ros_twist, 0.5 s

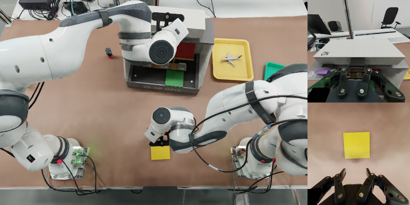R 91 -9 56, 0 0 -100, -5 100 0, 70. L 477 -40 410, 77 -10 -64, -13 -99 0, 50. Camera -88 16 1042, 35 1 -94, 0 -100 -1

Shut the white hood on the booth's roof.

right_twist: {linear: {x: 0.000, y: 0.000, z: 0.000}, angular: {x: 0.00, y: 0.00, z: 0.00}}
right_gripper: {position: 0.070}
left_twist: {linear: {x: 0.000, y: 0.000, z: 0.000}, angular: {x: 0.00, y: 0.00, z: 0.00}}
left_gripper: {position: 0.010}
